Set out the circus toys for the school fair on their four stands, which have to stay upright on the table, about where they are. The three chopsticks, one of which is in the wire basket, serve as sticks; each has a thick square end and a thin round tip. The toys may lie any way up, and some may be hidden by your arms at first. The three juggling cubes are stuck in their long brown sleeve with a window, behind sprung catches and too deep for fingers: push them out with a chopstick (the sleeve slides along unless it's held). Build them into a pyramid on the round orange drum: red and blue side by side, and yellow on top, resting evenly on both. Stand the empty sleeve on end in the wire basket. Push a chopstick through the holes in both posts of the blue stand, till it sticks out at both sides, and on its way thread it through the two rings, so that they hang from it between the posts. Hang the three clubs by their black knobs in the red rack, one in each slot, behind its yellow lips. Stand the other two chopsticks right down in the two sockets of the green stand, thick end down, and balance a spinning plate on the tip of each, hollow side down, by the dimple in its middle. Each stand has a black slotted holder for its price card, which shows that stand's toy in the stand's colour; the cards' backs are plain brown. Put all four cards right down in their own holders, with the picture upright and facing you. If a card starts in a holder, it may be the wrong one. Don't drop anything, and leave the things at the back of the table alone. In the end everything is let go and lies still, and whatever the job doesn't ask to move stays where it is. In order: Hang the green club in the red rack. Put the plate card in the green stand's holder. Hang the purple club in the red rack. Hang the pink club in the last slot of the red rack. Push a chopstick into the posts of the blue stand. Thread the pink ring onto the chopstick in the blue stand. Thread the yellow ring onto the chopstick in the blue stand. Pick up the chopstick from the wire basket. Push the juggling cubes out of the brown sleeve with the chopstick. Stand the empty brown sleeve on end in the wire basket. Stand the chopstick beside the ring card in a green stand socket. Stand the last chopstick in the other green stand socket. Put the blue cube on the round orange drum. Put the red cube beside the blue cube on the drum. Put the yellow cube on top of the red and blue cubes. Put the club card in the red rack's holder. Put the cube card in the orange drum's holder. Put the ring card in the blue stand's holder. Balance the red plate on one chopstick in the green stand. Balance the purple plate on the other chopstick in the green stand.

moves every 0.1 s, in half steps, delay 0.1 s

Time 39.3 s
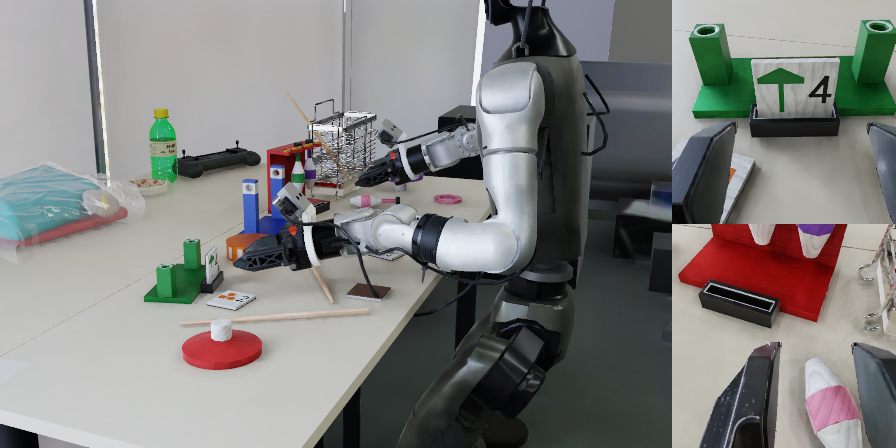C517 R508591622412541525524492597031e591559605 L463592512404525512513502599057e548580483

R535510516487484467500
R528510516490490473500
R521504515491492479500
R520502514493492480500
R522504513494492478500
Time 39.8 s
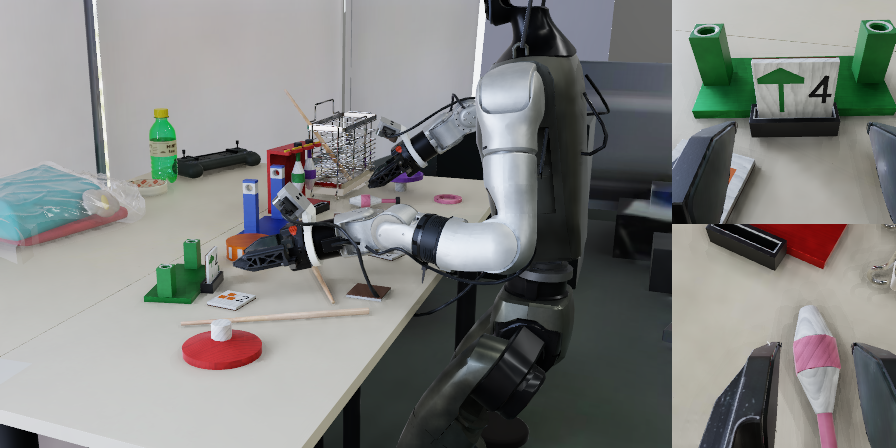C517 R513592624421560510509495599031e591549609 L463592512404525512513502599057e548580483

R521504512494494483500
R522506510492490474500
R522504510491486467500
R521506512493492475500
R522512510497500485500
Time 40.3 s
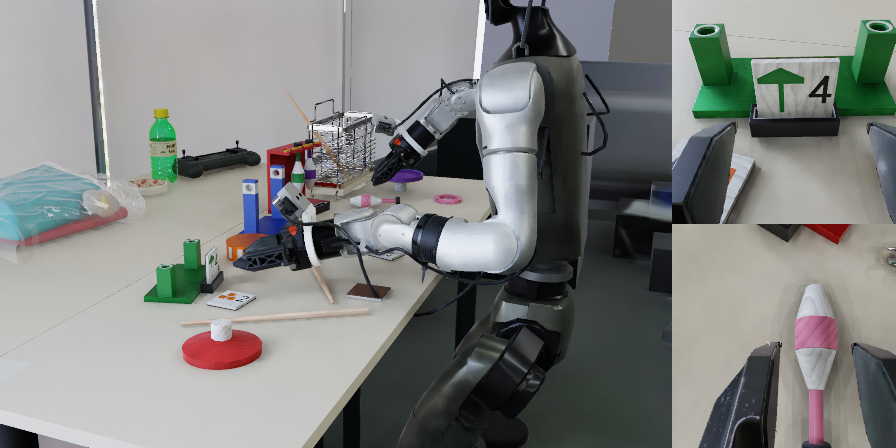C517 R515592624431573499497499600031e587544611 L463592512404525512513502599057e548580483

R515506511499504495500
R509500512
R506498513
R506498513
R504496509
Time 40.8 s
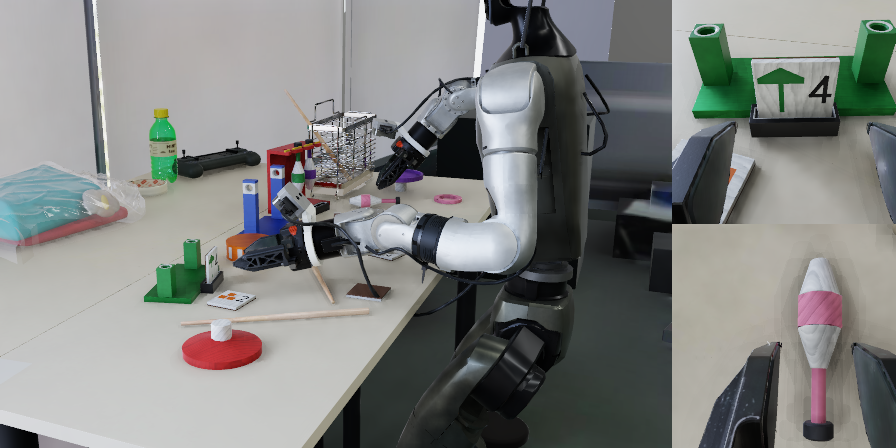C517 R517594625435576497497501600031e586543612 L463592512404525512513502599057e548580483

R501496505
R500496504
hold
hold
hold
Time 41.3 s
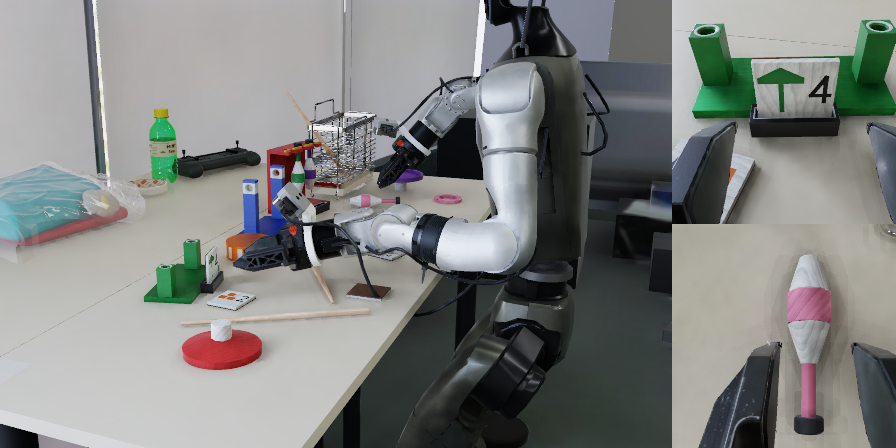C517 R518593626435576498498500600031e586543612 L463592512404525512513502599057e548580483

hold
R487516499500500500513
R476528498500502500513
R480530498501502498507
R490534501503502495500
R487528502
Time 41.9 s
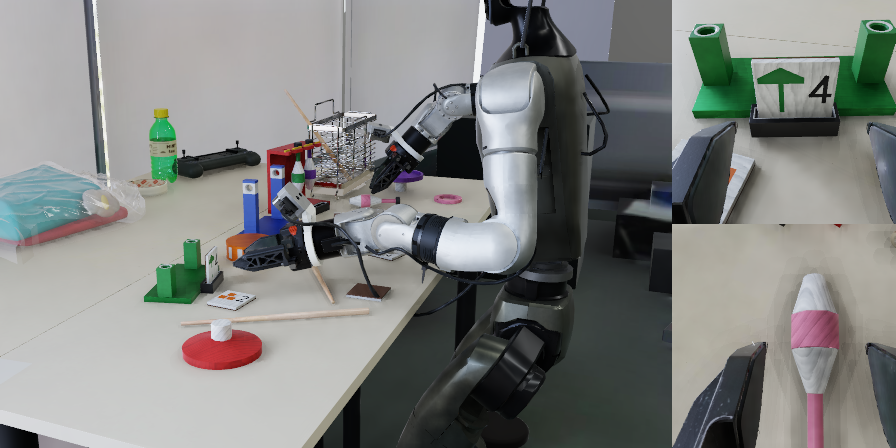C517 R514596625434575498499501600044e583547612 L463592512404525512513502599057e548580483

R487526499
R490524501
R491520499
R489518498
R489516496
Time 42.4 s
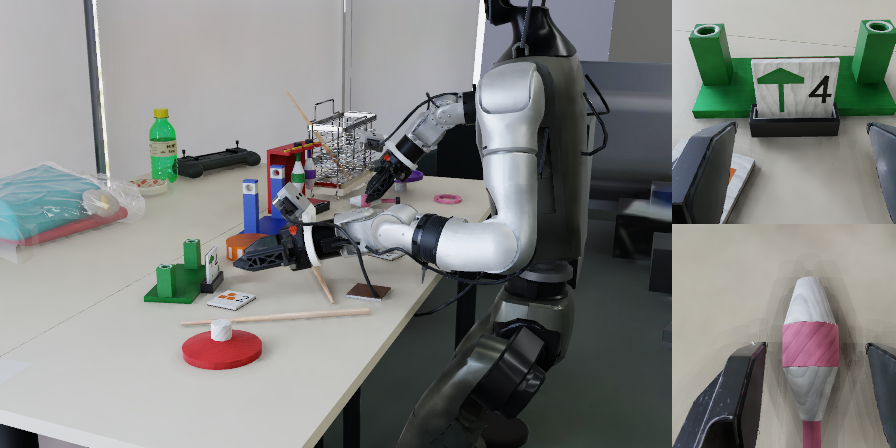C517 R511601626435576500500500600044e580550611 L463592512404525512513502599057e548580483

R487516495
R491512495
R496506495
R496502495
R496502495
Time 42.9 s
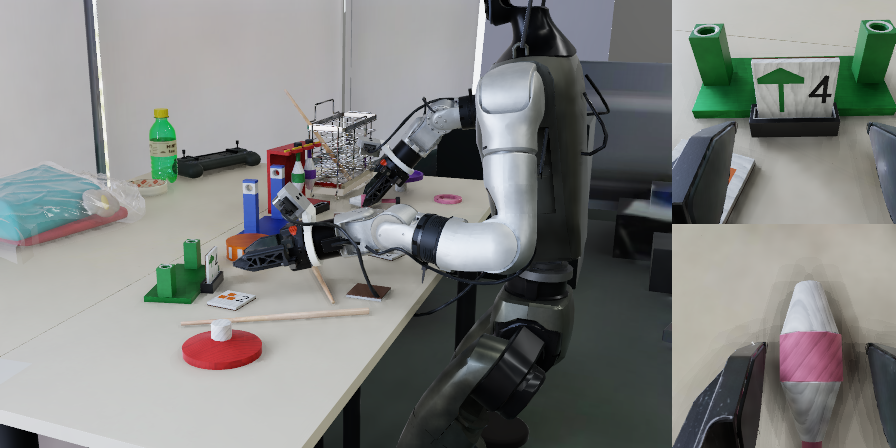C517 R510603626435576500500500600044e578552611 L463592512404525512513502599057e548580483

R496502495
R497502494
R498502496
R498500496
hold
hold
